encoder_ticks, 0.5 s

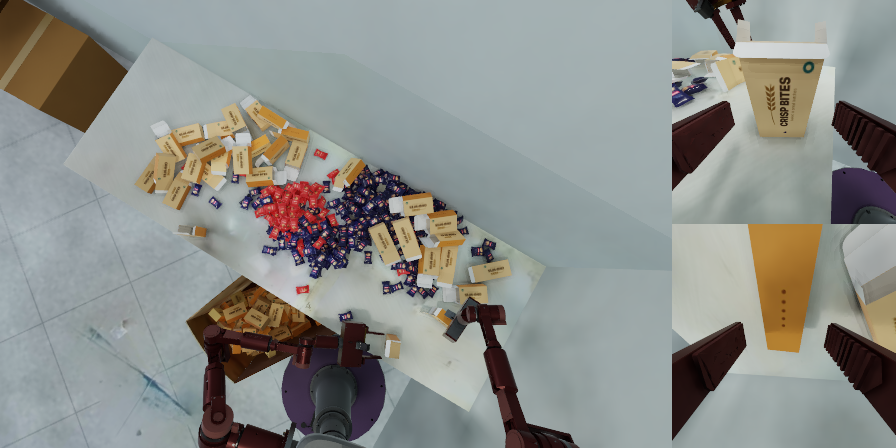R joints 49 87 98 71 -25 60 -53, 486 -330 95, -21 -24 -95, 93 -36 -11, 66. L joints 34 63 -12 -116 -37 22 -3, 313 -71 74, 16 -94 -29, -99 -17 2, 82. Camera 585 188 1441, 10 3 -99, 29 -96 0
2603,3037,3161,2860,1760,2734,1450,66,2432,2765,1916,729,1630,2303,2018,82

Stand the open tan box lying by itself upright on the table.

2589,3042,3158,2865,1760,2710,1456,57,2432,2765,1916,729,1630,2303,2018,82
